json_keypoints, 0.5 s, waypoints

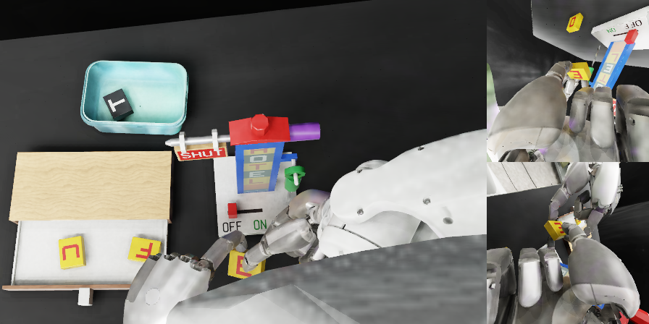R 284 22 155, -37 73 -57, -34 46 82, 30, tips -46 -77 197, -44 -115 198, -24 -79 96, -4 -83 91, 16 -88 80. L 279 42 149, 25 -72 -64, 94 2 34, 35, tips -45 73 197, -46 118 198, -25 76 99, -5 79 94, 14 82 84. Camera 191 54 871, 31 -5 -95, -17 -99 0
{"right": {"points": [329.3, -66.4, 223.3, 293.0, 10.2, 134.8, 275.9, 33.1, 175.6], "thumb": [-46.1, -76.7, 197.1], "index": [-44.1, -114.6, 197.8], "middle": [-23.9, -78.6, 96.0], "ring": [-4.3, -82.7, 90.7], "little": [16.4, -88.2, 79.6]}, "left": {"points": [248.8, 128.9, 226.6, 304.3, 42.5, 158.8, 253.1, 41.5, 140.1], "thumb": [-45.5, 73.1, 197.4], "index": [-45.6, 118.4, 198.2], "middle": [-24.8, 76.2, 99.3], "ring": [-4.7, 78.6, 94.0], "little": [14.2, 82.2, 84.5]}}

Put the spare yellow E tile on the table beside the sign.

{"right": {"points": [329.2, -66.5, 223.3, 289.5, 14.7, 143.0, 279.5, 28.3, 167.1], "thumb": [-41.3, -84.7, 193.6], "index": [-40.9, -105.2, 194.5], "little": [16.3, -88.2, 79.6]}, "left": {"points": [248.6, 128.5, 227.0, 301.5, 42.1, 158.1, 255.5, 41.2, 141.3], "thumb": [-45.5, 72.9, 197.5]}}
